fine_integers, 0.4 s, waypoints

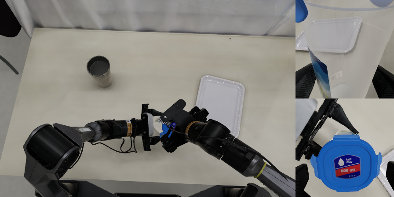R 212 -71 219, 31 24 -92, 68 -73 3, 98. L 240 -35 108, 20 -89 -42, -95 -7 -29, 73. Camera 52 18 912, 34 1 -94, 3 -100 0
21154,-7052,21946,-27608,-10979,-5789,9818,24016,-3549,10783,15196,-17003,12682,7274

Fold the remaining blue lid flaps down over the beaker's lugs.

21639,-6651,19572,-27721,-10976,-5593,9939,24034,-3567,10800,15194,-17004,12682,5454
